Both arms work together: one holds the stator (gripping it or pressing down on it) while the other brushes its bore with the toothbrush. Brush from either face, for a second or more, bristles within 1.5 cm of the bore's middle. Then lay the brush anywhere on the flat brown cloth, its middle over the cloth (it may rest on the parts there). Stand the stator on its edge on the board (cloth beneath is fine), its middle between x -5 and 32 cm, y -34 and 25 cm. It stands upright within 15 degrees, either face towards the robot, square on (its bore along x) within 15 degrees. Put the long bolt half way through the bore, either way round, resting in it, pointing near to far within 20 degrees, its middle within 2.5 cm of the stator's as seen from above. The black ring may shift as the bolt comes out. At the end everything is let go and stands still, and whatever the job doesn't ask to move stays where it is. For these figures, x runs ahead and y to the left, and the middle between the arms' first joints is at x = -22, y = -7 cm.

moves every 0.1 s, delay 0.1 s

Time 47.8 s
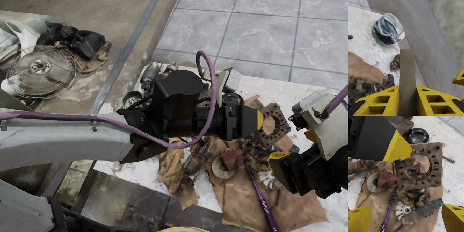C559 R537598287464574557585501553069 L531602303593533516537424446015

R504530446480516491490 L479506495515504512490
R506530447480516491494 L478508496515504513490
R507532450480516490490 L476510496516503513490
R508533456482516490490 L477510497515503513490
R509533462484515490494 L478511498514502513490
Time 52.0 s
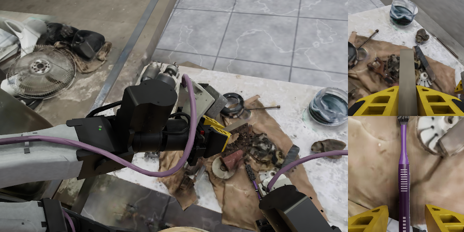C559 R534635262489593536595499530036 L515604296584550521541467415015

R497508506503502503500
R497506506503503503500
R498506505502503502500
R498506505502502502500
R498506504502502502500
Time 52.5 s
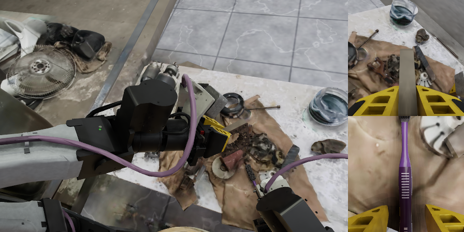C559 R533638263489592537595500530036 L515604296584550521541467415015

R499504503502502502500
R498501504502502502500
R499500503502502502500
R499500503
R499500502
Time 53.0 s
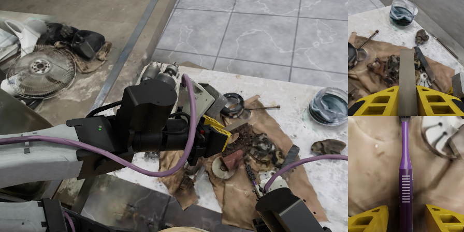C559 R533639263488592538595500530036 L515604296584550521541467415015

R500500502
hold
hold
hold
hold
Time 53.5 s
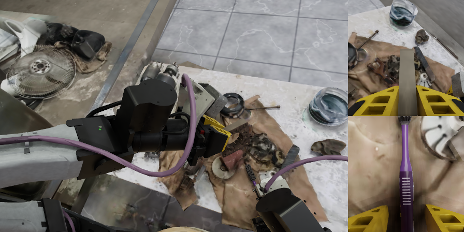C559 R533640264488591539596501528036 L515604296584550521541467415015

R500500500500500500465
R500500500500500500465
R500500499499500500486
R500500499499500500490
R500500499499500500490
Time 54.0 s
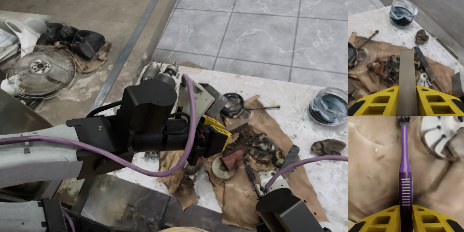C559 R533639264488591539596501528011 L515604296584550521541467415015

R500500499499500500490
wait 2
R500496499
R500491499
R500477499
R499464500
R498454502501496501490
R499451502501493501490
R502459499500487500490
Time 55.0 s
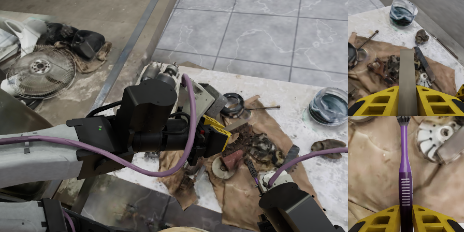C559 R532630264487591539596501529011 L515604296584550521541467415015

R506467497499482499490
R504468498499483499490
R500464500499485499490
R495465502500489500490
R496471502501493501490
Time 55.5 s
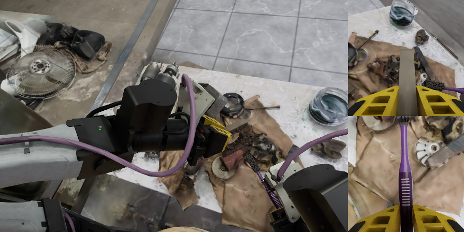C559 R534617265483592536591500542011 L515604296584550521541467415015

R498484500500495501490
R500492499500497501490
R499492501
R498491504502498502490
R498491505503499502490
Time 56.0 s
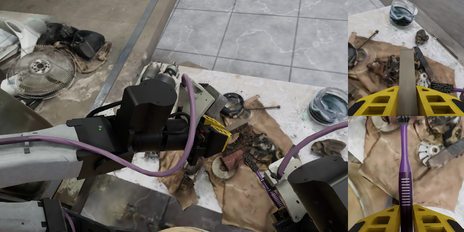C559 R533613264483593533589500546011 L515604296584550521541467415015

R497491505503499502490
R497491505503499502490
R498493504503499502490
R499495503
R499498502
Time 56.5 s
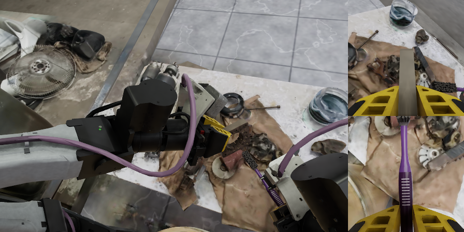C559 R533611264481592534588501547011 L515604296584550521541467415015

R499499502
hold
hold
hold
hold
hold
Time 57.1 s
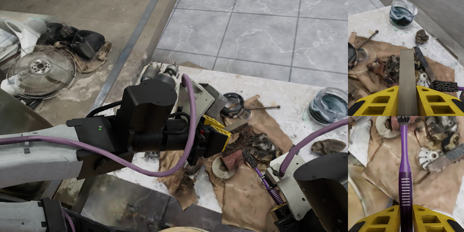C559 R533611265480591535588501547011 L515604296584550521541467415015

hold
R498501503
R496501507
R491502516
R487503524
R485503529
R484502530
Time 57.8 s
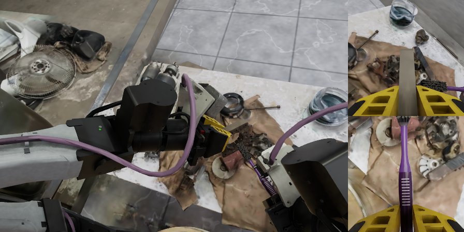C559 R530611270480592535588501547011 L515604296584550521541467415015

R487501524
R490501518
R497502505
R502502496
R505503489
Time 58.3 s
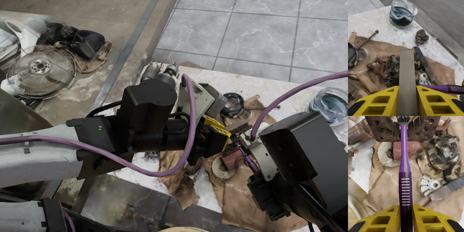C559 R526611278480591536588501547011 L515604296584550521541467415015

R507503485
R505504490
R501505497
R498505503
R496505507
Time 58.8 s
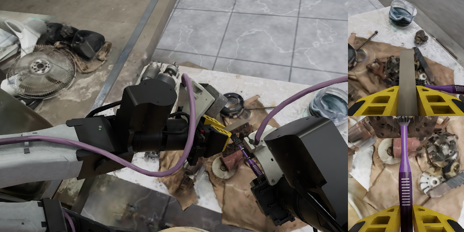C559 R527610276479591537588501547011 L515604296584550521541467415015

R498502502
R502500496
R505497489
R507495485
R505495490
